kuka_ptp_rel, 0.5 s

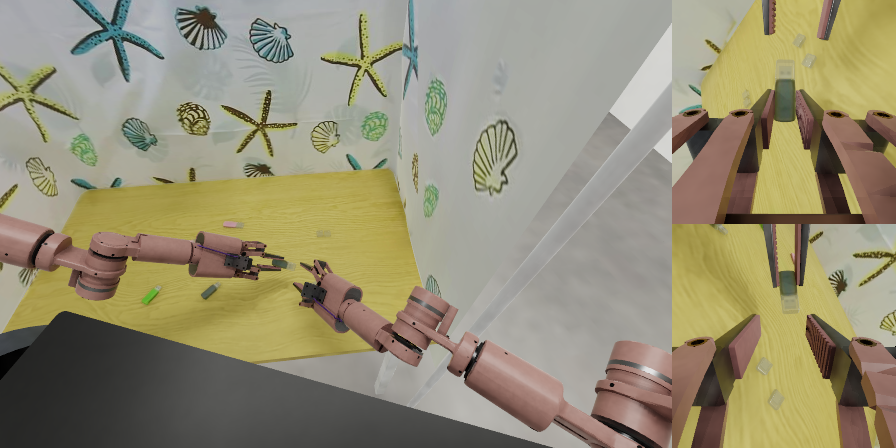R joints -60 112 40 -59 -13 30 -15, 407 187 90, 53 68 -51, 78 -14 61, 41. L joints -79 -37 149 -121 37 26 -16, 425 260 90, 48 -58 -66, -79 6 -62, 19. Torso joints 142. Base. Head 15 50. Camera 59 18 728, 62 16 -77, 25 -97 0

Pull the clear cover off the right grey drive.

R: PTP_REL {A1 0.42, A2 0.67, A3 0.45, A4 1.35, A5 -0.16, A6 -0.52, A7 0.07}
R: GRIP(42.0)
L: PTP_REL {A1 -1.45, A2 2.66, A3 0.56, A4 0.63, A5 -1.50, A6 -3.42, A7 3.10}
L: GRIP(13.3)
